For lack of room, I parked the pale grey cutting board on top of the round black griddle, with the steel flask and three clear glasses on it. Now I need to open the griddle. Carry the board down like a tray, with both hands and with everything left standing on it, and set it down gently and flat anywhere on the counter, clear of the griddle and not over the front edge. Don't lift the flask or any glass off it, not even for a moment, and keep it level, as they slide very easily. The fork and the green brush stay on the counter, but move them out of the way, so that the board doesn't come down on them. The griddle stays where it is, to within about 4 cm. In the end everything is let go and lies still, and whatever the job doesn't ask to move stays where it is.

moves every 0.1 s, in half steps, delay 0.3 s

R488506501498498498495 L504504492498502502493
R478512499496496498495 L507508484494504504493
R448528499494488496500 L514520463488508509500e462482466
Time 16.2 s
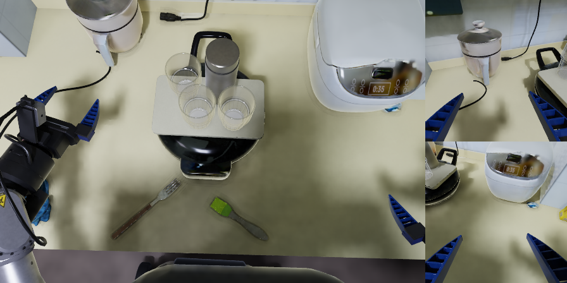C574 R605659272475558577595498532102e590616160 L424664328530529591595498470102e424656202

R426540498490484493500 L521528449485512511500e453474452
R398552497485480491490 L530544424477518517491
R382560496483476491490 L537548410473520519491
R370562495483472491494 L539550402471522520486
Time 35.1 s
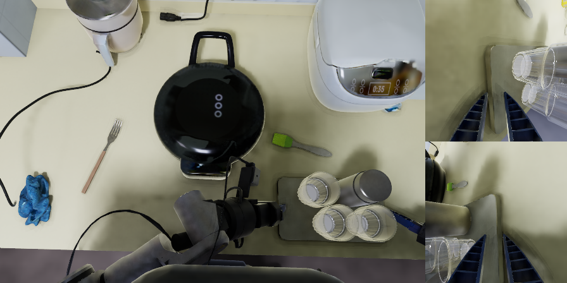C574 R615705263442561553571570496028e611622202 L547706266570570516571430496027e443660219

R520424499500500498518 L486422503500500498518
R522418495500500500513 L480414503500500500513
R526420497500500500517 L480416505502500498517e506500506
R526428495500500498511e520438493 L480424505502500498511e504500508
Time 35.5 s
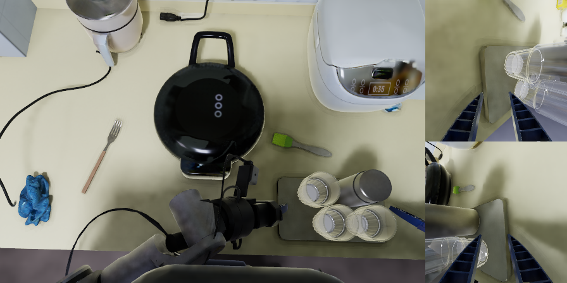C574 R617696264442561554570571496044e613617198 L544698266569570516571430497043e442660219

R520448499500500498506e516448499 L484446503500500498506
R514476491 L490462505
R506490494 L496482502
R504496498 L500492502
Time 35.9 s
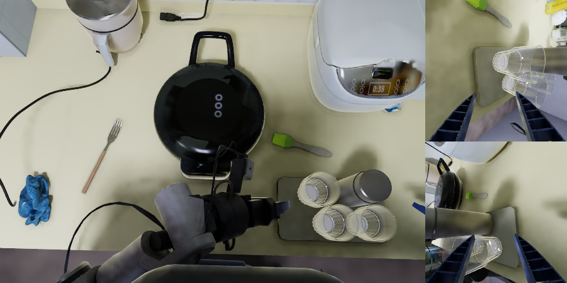C574 R621681264442561554570571496063e617607195 L540683267569570516571430497062e442659220

hold
hold
hold
hold
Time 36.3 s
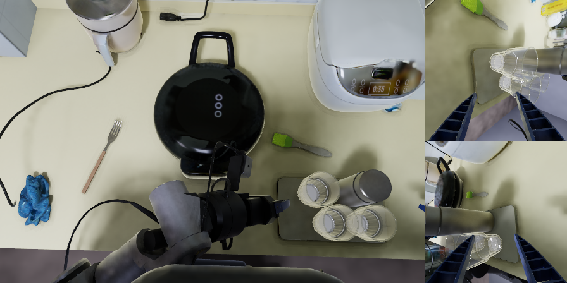C574 R623679263442562553571570496063e617604195 L539680267570570516571430497062e442659222

hold
hold
hold
hold
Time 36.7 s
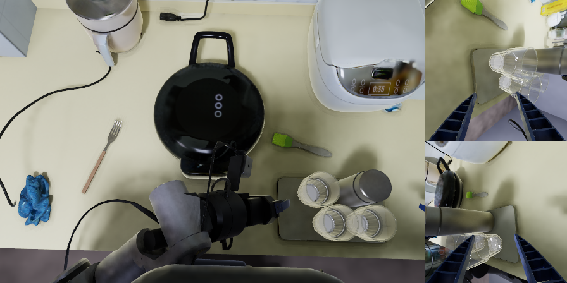C574 R623679263442562553571570496063e617604195 L539680267570570516571430496062e443659222

hold
hold
hold
hold
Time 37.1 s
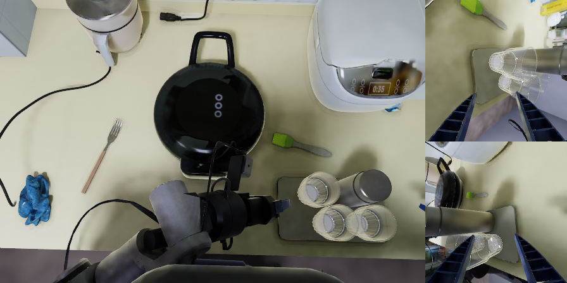C574 R623679263442562554571570496063e617604195 L539679267570570516571430496062e443659222

hold
hold
hold
hold
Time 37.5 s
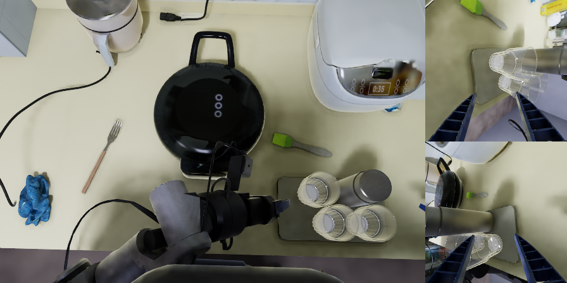C574 R623679263442562554571570496063e617604195 L539679267570570516571430496062e443659222

done
